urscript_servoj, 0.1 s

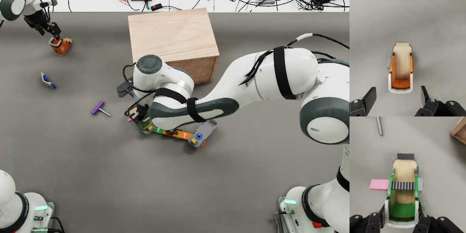R joints 34 36 30 -98 -18 134 26, 336 87 112, -2 12 -99, 70 -71 -10, 49. L joints 27 48 -36 -80 30 122 7, 746 524 115, 6 -2 -100, -36 -93 0, 74. Camera -60 -3 1028, 40 -3 -92, -3 -100 2
servoj([0.5854, 0.6312, 0.5224, -1.7028, -0.3163, 2.3416, 0.4600]) # right
rq_move(114) # right
servoj([0.4743, 0.8446, -0.6329, -1.3950, 0.5164, 2.1378, 0.1135]) # left
rq_move(44) # left

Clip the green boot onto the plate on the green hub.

servoj([0.5895, 0.5751, 0.5010, -1.8119, -0.3518, 2.4504, 0.5137]) # right
rq_move(229) # right
rq_move(43) # left
